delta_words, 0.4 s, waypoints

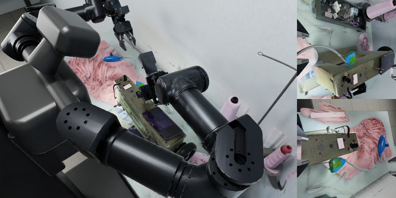R -18 659 539, -30 79 54, 91 5 42, 32. L -97 697 870, 35 67 -66, -88 0 -47, 37. Camera 1012, 0 79 61, 100 0 0

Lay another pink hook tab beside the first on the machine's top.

R left 29 down 22 away 52 tipnear 2 ccw 8 tipright 5 close 32 L right 0 open 1
